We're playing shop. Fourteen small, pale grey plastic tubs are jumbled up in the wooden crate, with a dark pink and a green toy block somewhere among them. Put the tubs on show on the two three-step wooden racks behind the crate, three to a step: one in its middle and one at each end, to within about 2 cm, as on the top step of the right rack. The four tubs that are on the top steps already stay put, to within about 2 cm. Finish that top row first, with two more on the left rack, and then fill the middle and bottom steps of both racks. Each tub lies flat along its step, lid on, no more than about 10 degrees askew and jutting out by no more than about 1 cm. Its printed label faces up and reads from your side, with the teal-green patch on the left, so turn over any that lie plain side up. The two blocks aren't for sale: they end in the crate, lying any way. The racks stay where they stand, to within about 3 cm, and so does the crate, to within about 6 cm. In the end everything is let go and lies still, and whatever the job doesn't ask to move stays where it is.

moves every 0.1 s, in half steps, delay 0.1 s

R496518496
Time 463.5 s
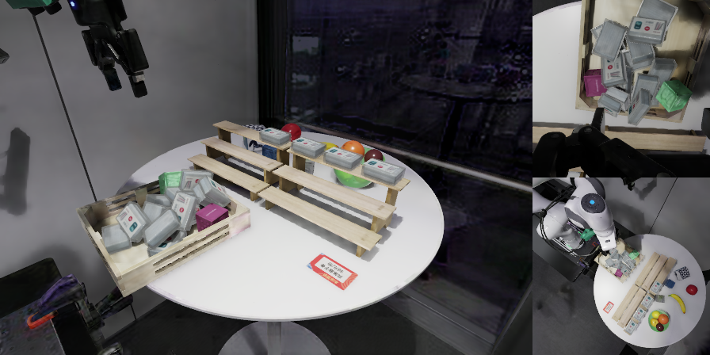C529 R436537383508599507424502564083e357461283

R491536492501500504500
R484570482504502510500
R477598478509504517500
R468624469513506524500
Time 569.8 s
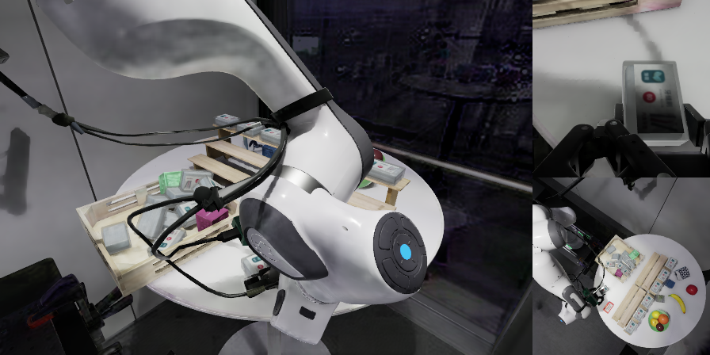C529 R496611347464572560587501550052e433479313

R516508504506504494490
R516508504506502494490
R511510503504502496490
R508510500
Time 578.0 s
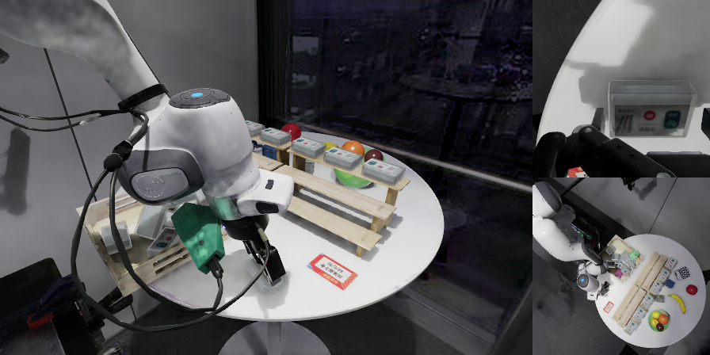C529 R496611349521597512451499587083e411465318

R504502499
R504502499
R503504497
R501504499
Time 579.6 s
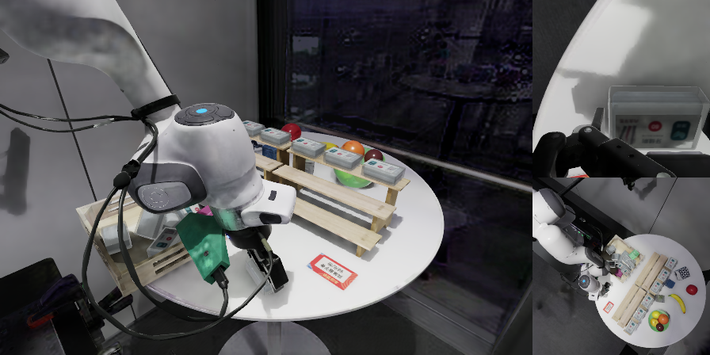C529 R498616350521597513451499587083e415468320

hold
hold
hold
R499498501500502500460
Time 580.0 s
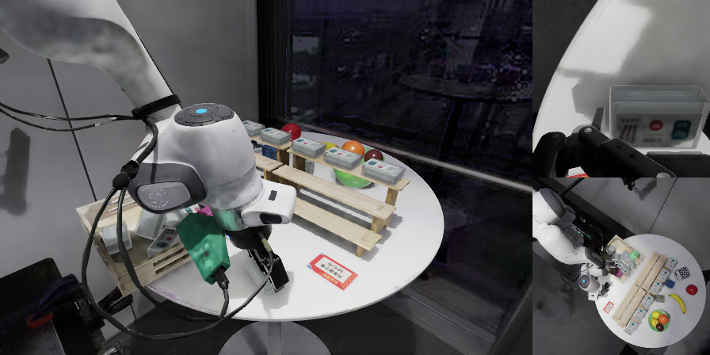C529 R498615350522597513450499587083e415468320

R499498501500502500460
R499498501500502500460
R499498501500502500460
R499498501500502500460
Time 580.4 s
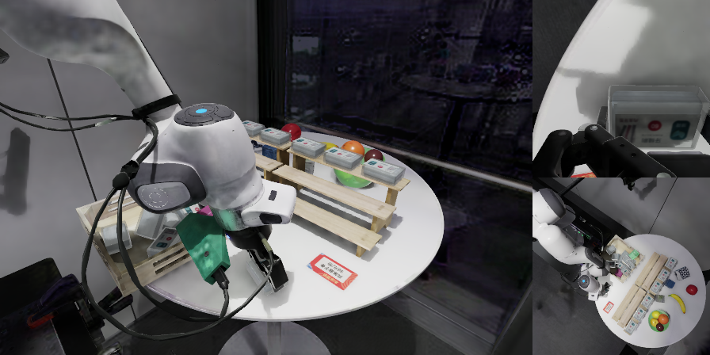C529 R498615350522597513450499587076e415468320

R499498501500502500460
hold
hold
hold
hold
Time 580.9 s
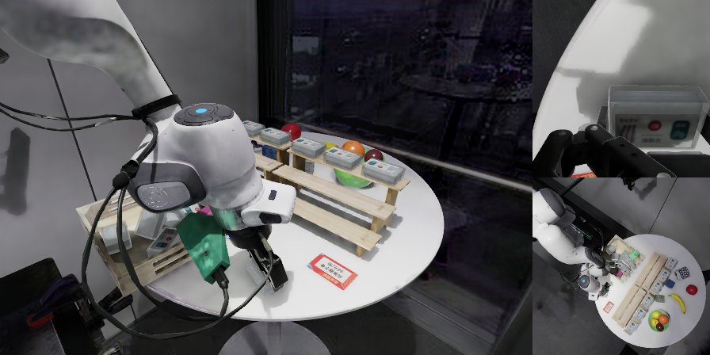C529 R498615350522597513451499587076e415468320

R496480499
R490462499
R483420520500498500490
R471384542500494500490
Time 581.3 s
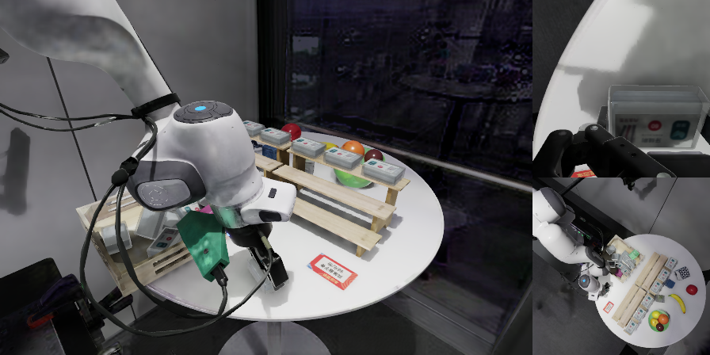C529 R499614350523597513452500588076e413467320

R451362577500490503490
R431354603501488504490
R415374623501486504490
R411398630499484504490
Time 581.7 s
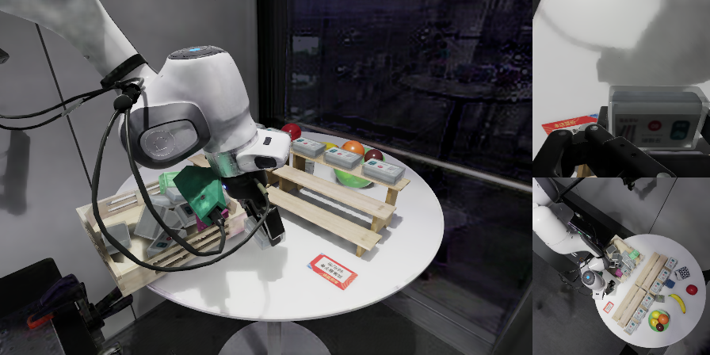C529 R495596364523596514449499586076e402462317

R413430636496484501490
R419452644493484502490
R428470650493482502490
R435480651493482502490
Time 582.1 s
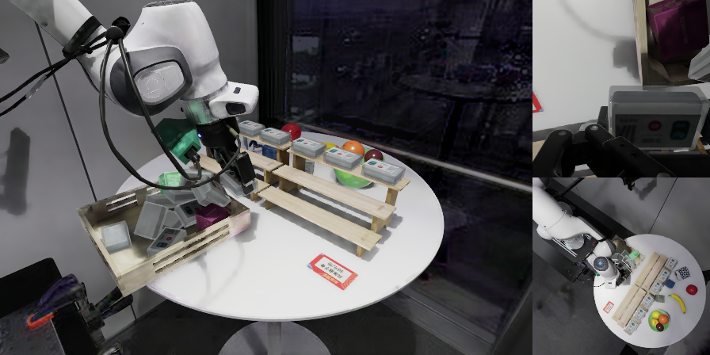C529 R481584387521596518443497582076e393459314

R445490647492482500490
R455500645492484500490
R460510642492486500490
R464516641492486500490
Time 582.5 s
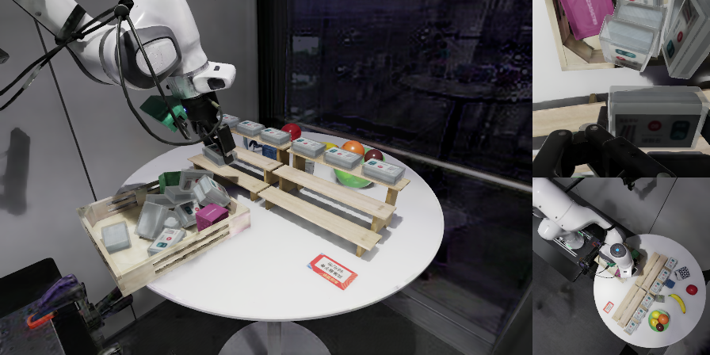C529 R468579413518596520436496577076e392460320

R467518635490486499490
R470518629491488497490
R471516622491488497490
R473514618491490497490
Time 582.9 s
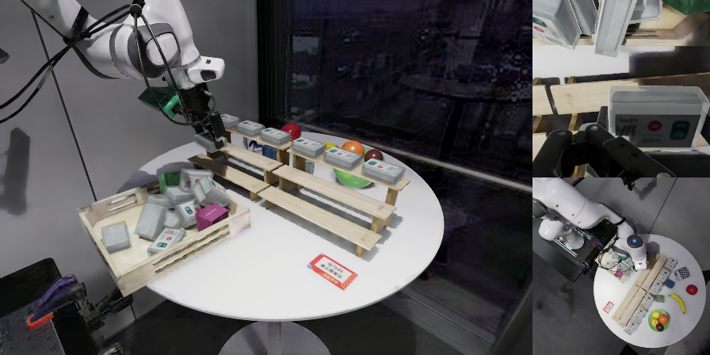C529 R460580433517596521431496573076e394463329

R477514611491490497490
R481514606491492497490
R485516599491494497490
R489518595491494497490
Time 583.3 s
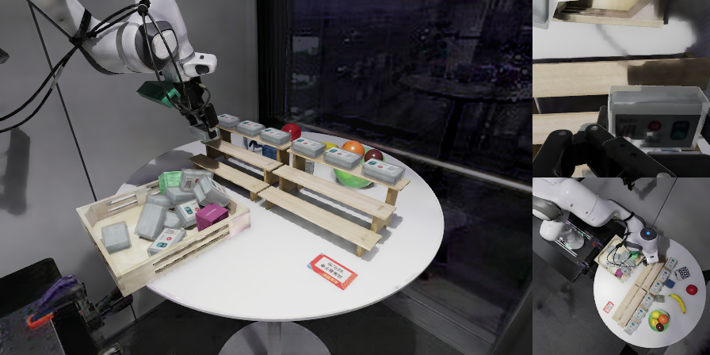C529 R453579448516596521428496570076e396467338

R497524589493494496490
R506530583493496496490
R518542570493498496490
R528550560493498496490
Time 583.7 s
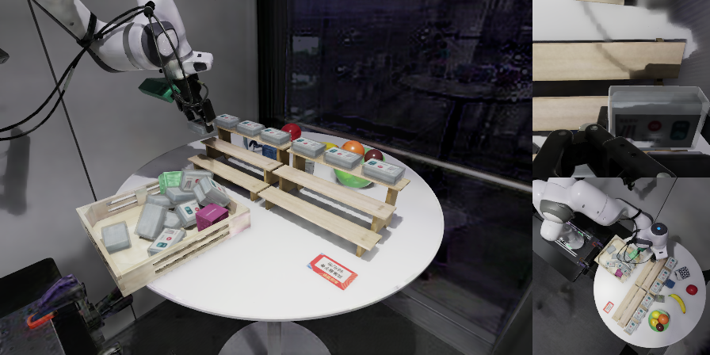C529 R450581459515596522427496568076e397472345

R536552549494498497490
R542552540494498497490
R542546532493498496490
R542542526493498496490
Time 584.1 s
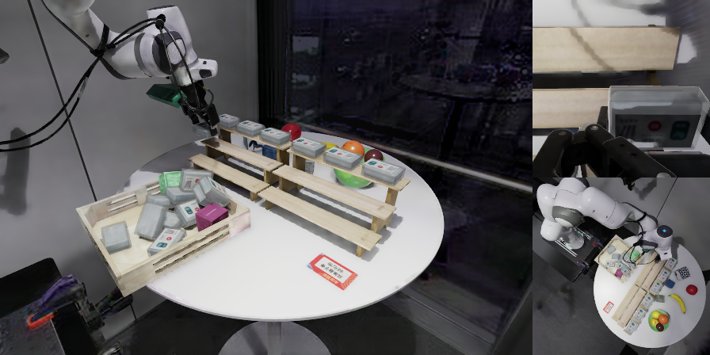C529 R452587467515597521427496568076e400478352

R539536518493498496490
R537532511493498496490
R534524505493498496490
R530518501494498497490
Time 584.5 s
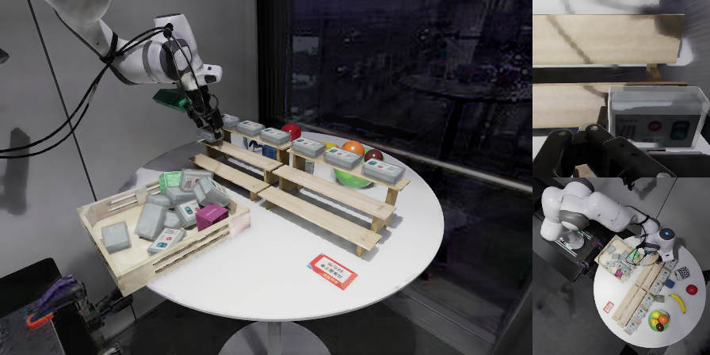C529 R454590470515597521427496568076e401481355

R527514498494498497490
R524512495494498497490
R523512494494498497490
R523512494494498497490
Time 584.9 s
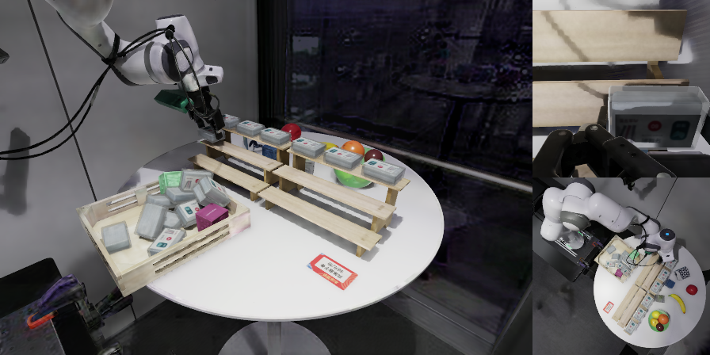C529 R454590470515596521427496568076e402482355

R521512495494498497490
R514510500
R506506503
R497502506
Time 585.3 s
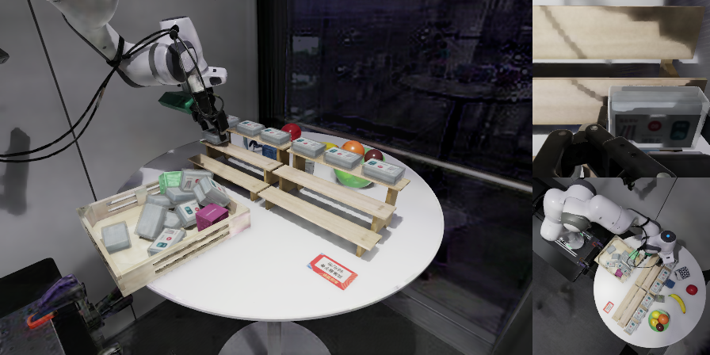C529 R458592469517597519427499568076e403483356

R494500503
R494498500
R497496497
R499498496
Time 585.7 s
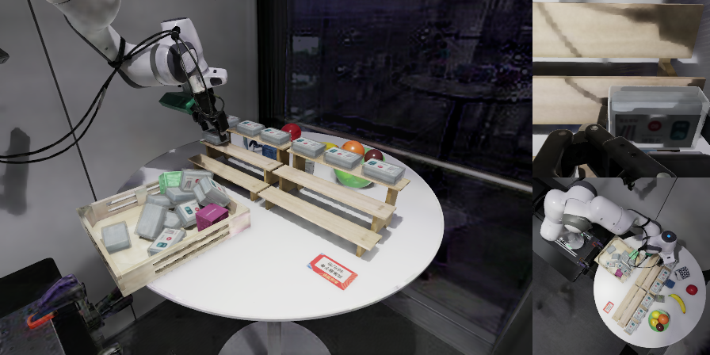C529 R457592470516597519426499568076e403484356

R499498496
R499498496
R499498496
R499498496
R499498496
R499498496500500500514
R499498496500500500507
R499498496500500500507
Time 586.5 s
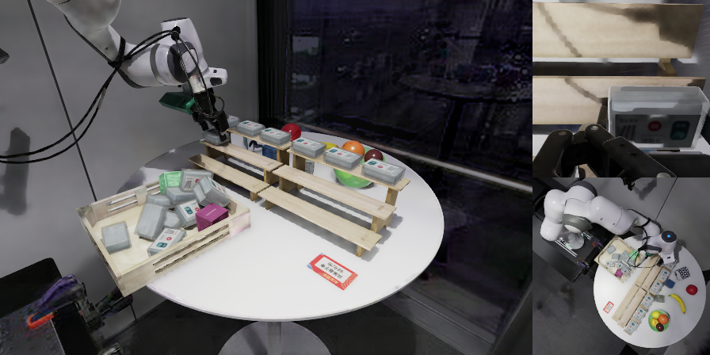C529 R457592470516597519427499568078e403484356

R499498496
R499498496
R499498496
R499498496
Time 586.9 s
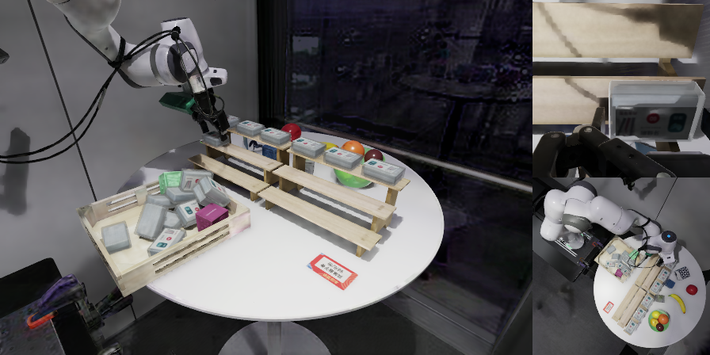C529 R457592470516597519427499568083e403484356

R499498496
R499498496
R499498496
R499500496
R496482490
R494466486
R490444476
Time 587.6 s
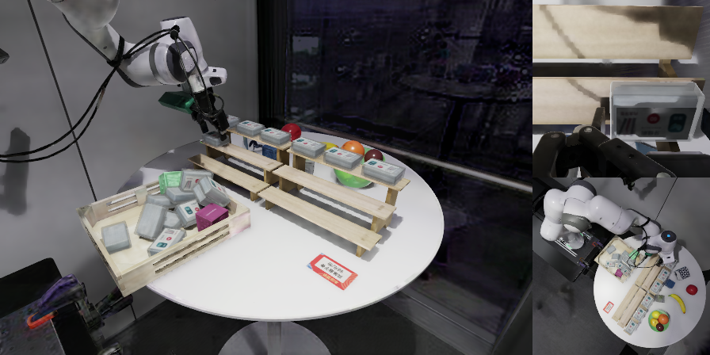C529 R457591469516597519427499568083e403483355

R485430466497498500500
R476438433494494503500
R467454402490490504500
R456474364485486507500
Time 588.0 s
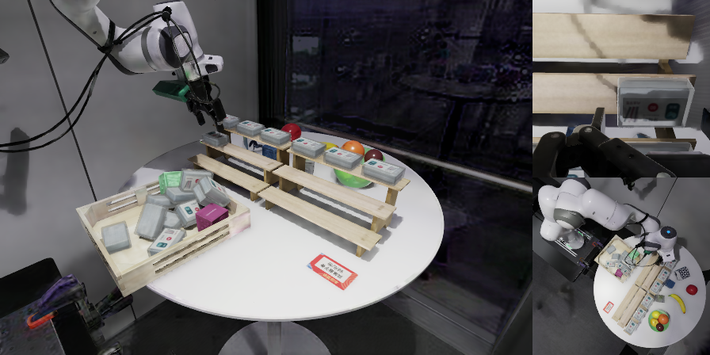C529 R455582463517597517426501567083e400476348

R447486338482482510500
R442488324482478513500
R439486322480476515500
R436484322481476517500
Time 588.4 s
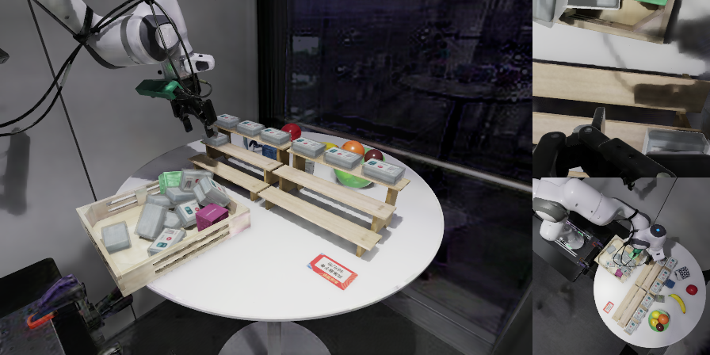C529 R450581442513599508420506560083e396467338

R436482327482476519500
R435482331483478520500
R437482334485478519500
R440482343489480517500
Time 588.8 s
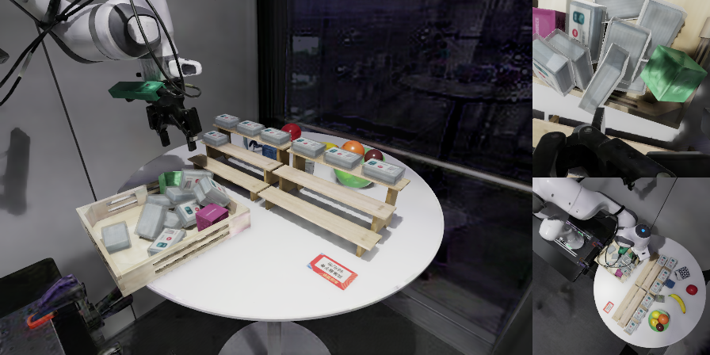C529 R441580411505600494412507548083e388460321

R442482350492484517500
R451486375497488514500
R458488396500492511500
R471500438504496510500
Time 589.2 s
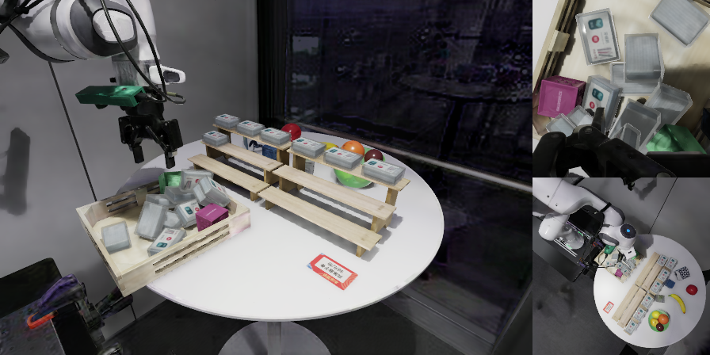C529 R435579391501599487409506541083e381457309

R480510469506498508500
R490508496507498507500
R497504514509500505500
R503496523511500505500
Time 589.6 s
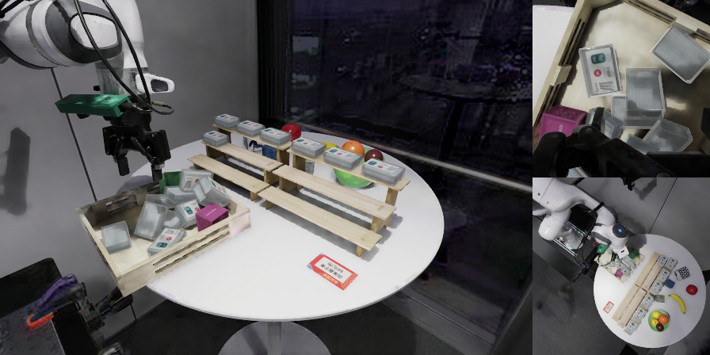C529 R432581382500599485408506539083e377456303

R505492527511500505500
R505492527511500505500
R505492527511502505500
R506492523509502503500
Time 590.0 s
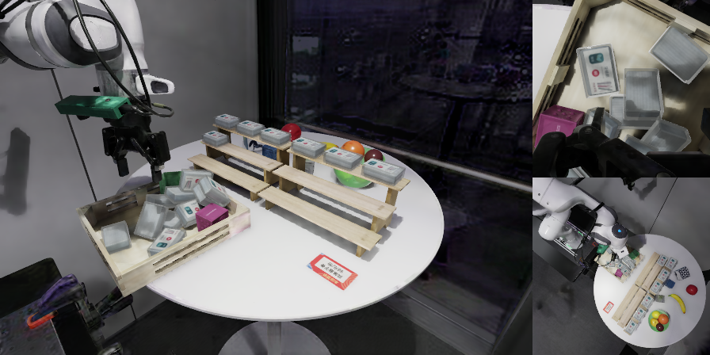C529 R432581383498599487408504539083e377456303

R506494517506500503500
R502494513
R500496508
R500498506
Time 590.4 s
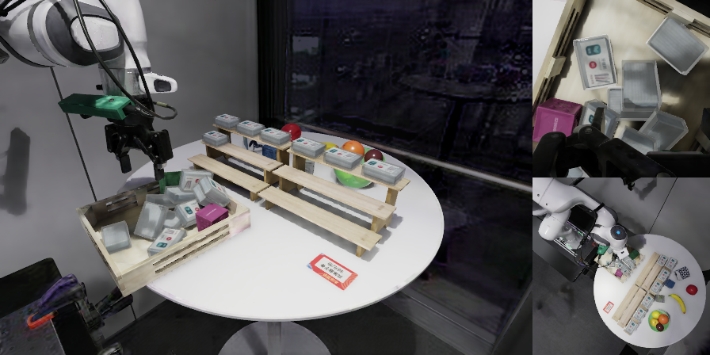C529 R432581384497599490408502539083e377456303

hold
hold
hold
hold
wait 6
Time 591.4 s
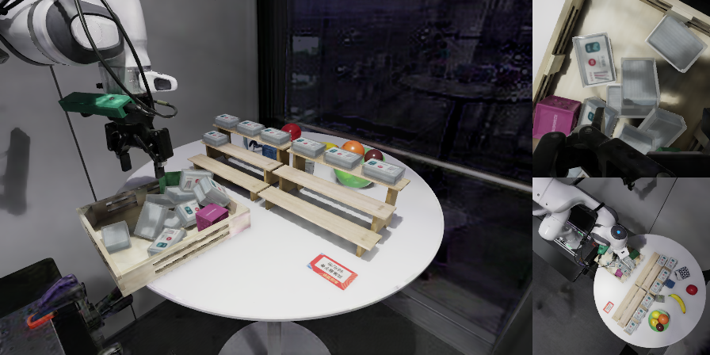C529 R432580385497599490408502539083e378456303

hold
hold
hold
hold
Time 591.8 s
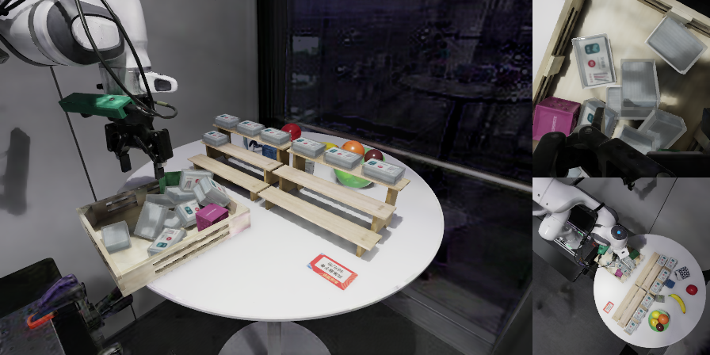C529 R432581385497599490408501539083e378456303

hold
hold
hold
hold
R499516496504500499480
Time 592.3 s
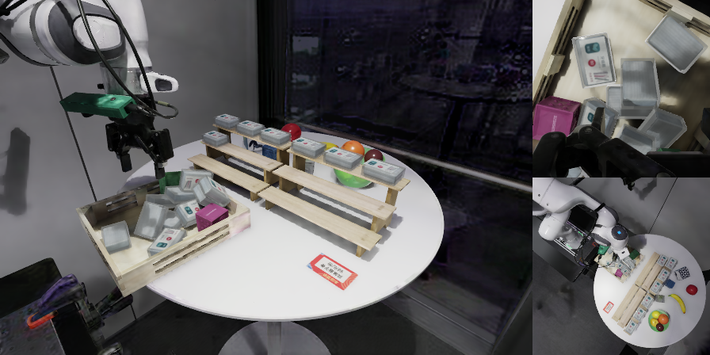C529 R432581385497599490408501539083e378456303

R497534489507500498480
R497560483517500494482
R494584477525498494500
R492586476527496492500
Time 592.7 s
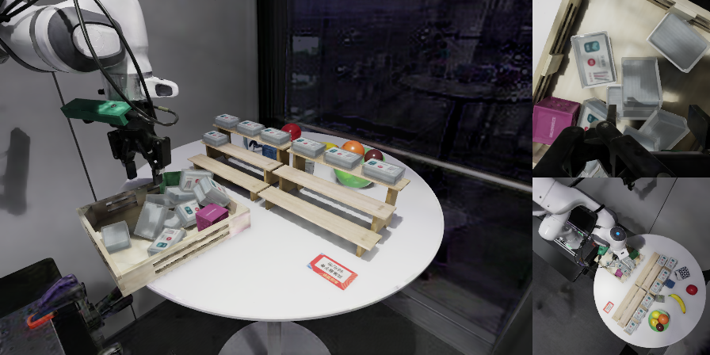C529 R433586385498600494408501539064e379456304

R491580478523496494500
R494560486517498494500
R496544493511498497500
R499536499508498497500
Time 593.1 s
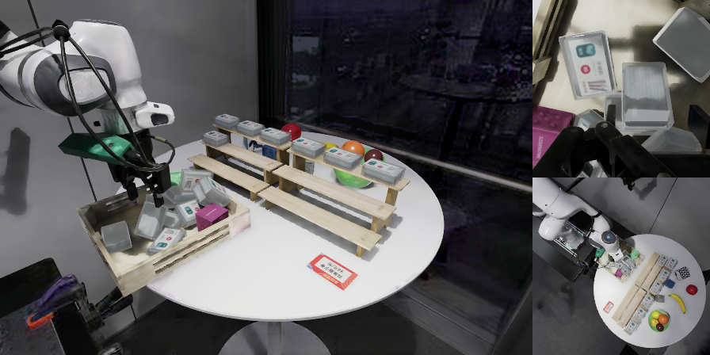C529 R432595382500600502408499538064e380456305

R500534500506500497500
R500536500506500497500
R497538500
R496538499
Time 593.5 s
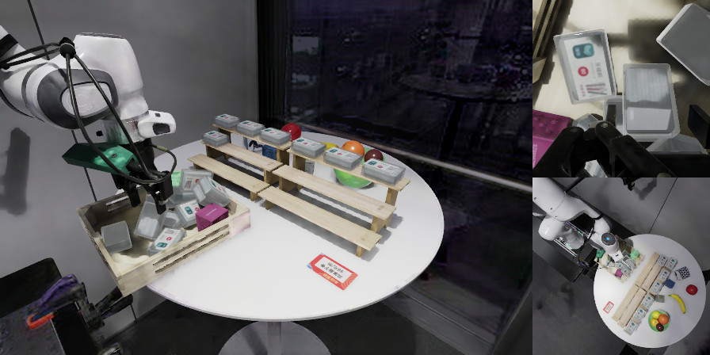C529 R432600383500600503408499538064e382457309

R496538499
R494534497
R494532497
R494522497
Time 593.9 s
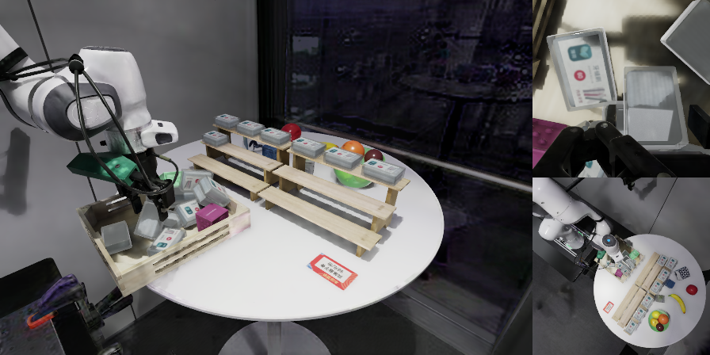C529 R432605383500600503408499539064e385457313

R494514497
R494506497506498497500
R496502499506498497500
R494500497
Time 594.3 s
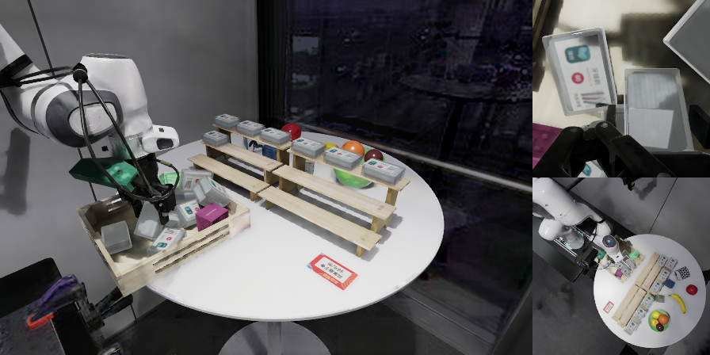C529 R433607383500600503408499538064e386458315

R493500496
R494498497
R496496499
R499494499
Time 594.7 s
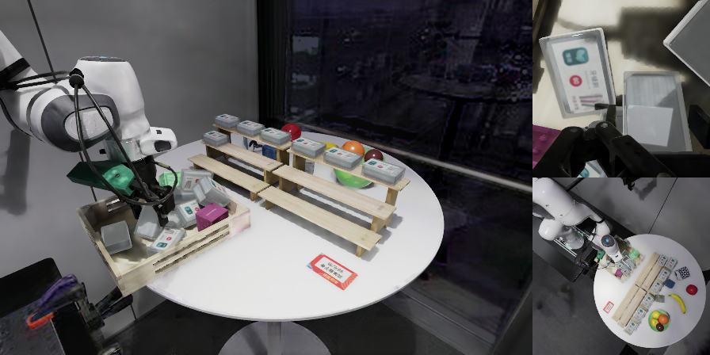C529 R432608383501600505407499538064e386458315

R500492500
R501492499
R501492499
R501492499
R501494499
R500496497
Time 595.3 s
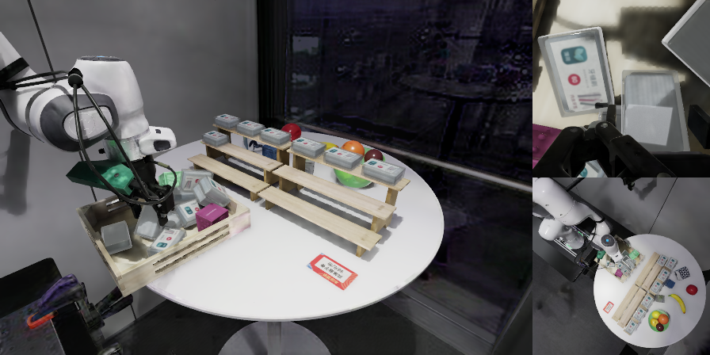C529 R432607383501600505407499538064e386458315

R499498496
R499500496
R499500496
hold
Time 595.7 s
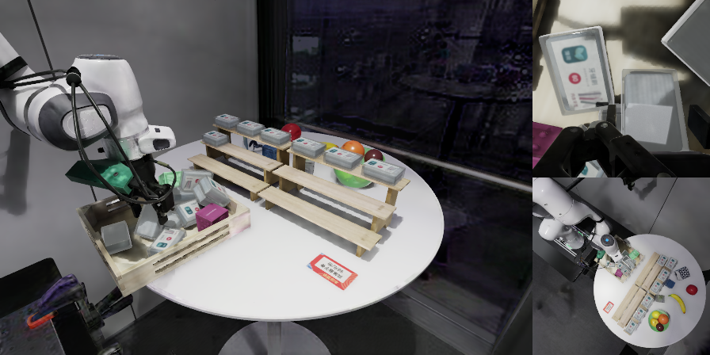C529 R432607383502600506407499538064e386458314

hold
hold
hold
hold
hold
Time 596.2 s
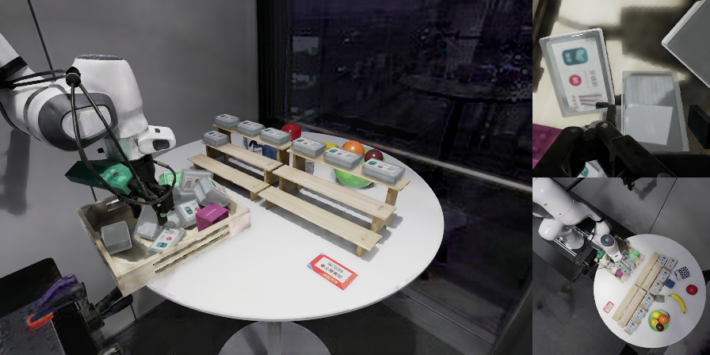C529 R432607382501600505407499538064e386458314

hold
R501500501500500500460
R501500501500500500460
R501500501500500500460
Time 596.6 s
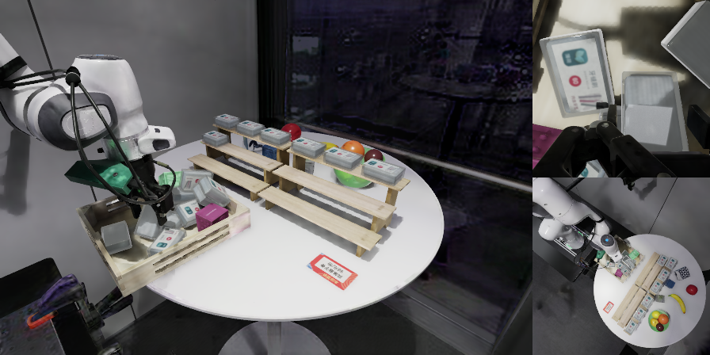C529 R432607382501600505407499538053e386458314

R501500501500500500460
R501500501500500500460
R501500501500500500460
hold
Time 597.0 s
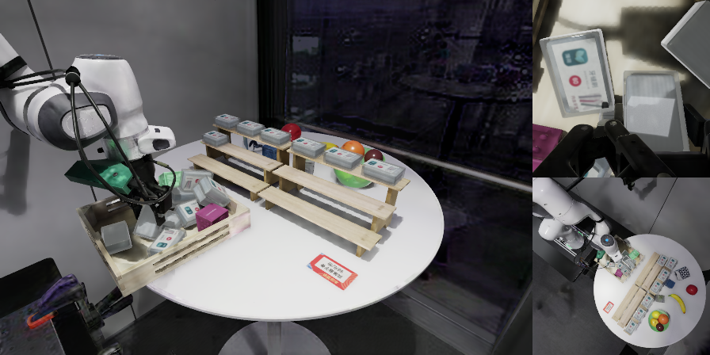C529 R432607382501600505407499538052e385457313

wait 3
R499484496
R496468493
R497430494
R500394500
R501366501
R504352504
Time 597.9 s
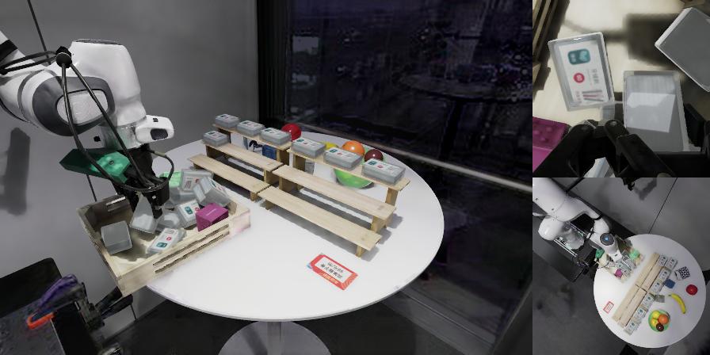C529 R431599382500600504408498538052e381457307

R504364501
R503384500
R504418501
R506444503
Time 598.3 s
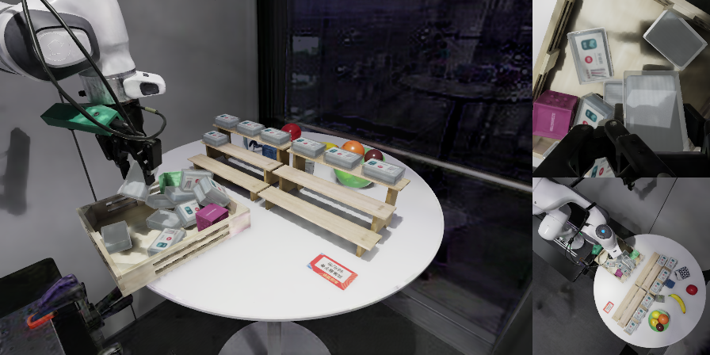C529 R431577382500600506407498538052e370457292

R509472505
R509490505
R510498504
R510500504
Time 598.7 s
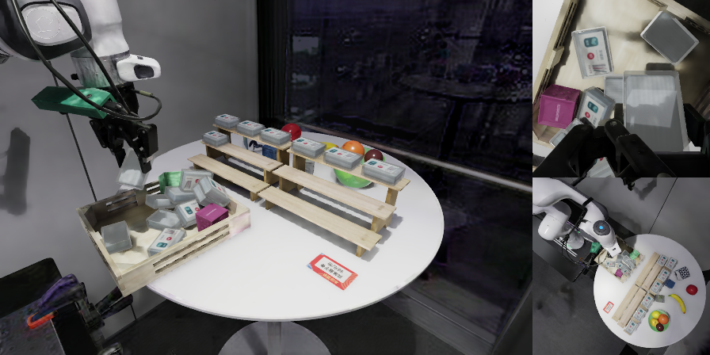C529 R431573382501600506407498538052e367458289

R509500505
R509500505
R509500505
R507502504
R507504504
R506506503
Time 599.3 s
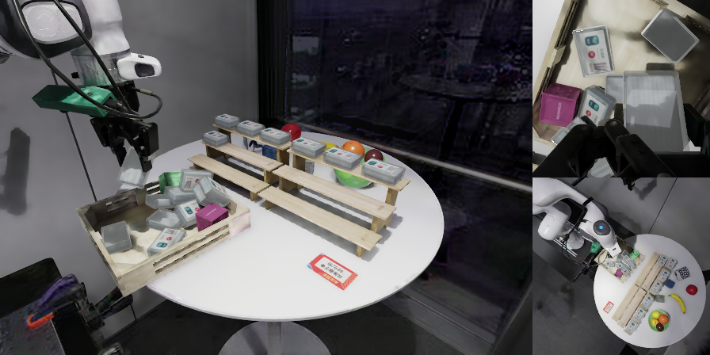C529 R431573382501600506407499538052e367458289

R506506503
R504506501
R504506501
R504504501
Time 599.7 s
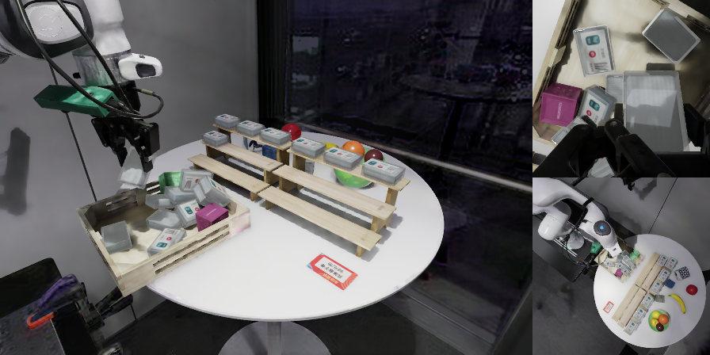C529 R431573382501600505407499537052e368457290

hold
hold
hold
hold
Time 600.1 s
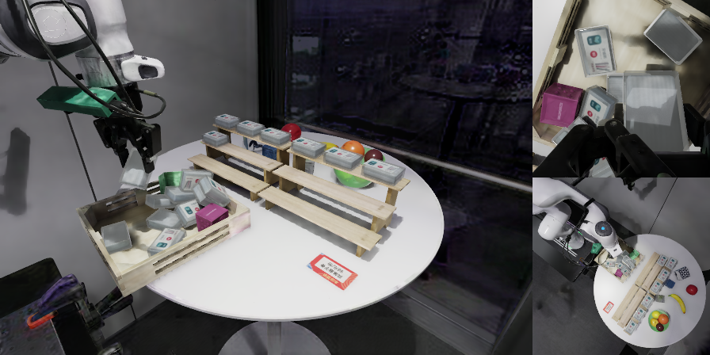C529 R432573383501600505407499537052e369457291

hold
R515500490499498499490
R532502481497494497490
R567504465490486493490
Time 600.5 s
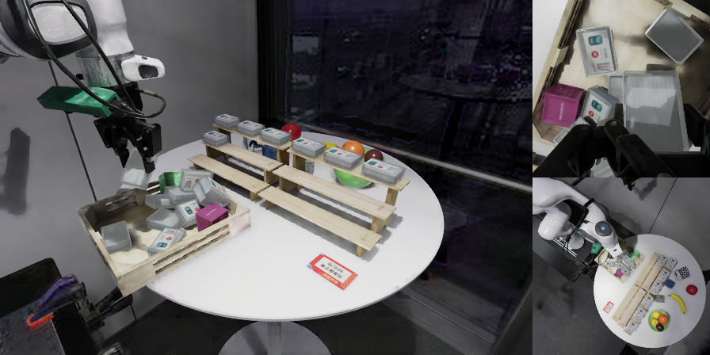C529 R433573382502600504407500538052e369457291

R594506452483478492490
R618510441473468491490
R630512437466460489490
R632518438459454491490
